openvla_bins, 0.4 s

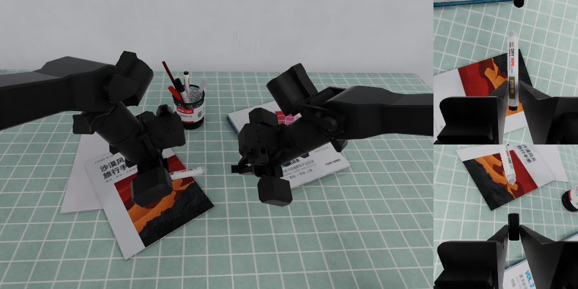R 56 48 550, -59 42 69, -4 -87 49, 14. L -100 57 525, 34 56 75, 28 70 -66, 11. Camera 543, 4 -68 -73

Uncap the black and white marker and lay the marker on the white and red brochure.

106 142 165 89 156 157 0 66 136 157 131 96 93 0
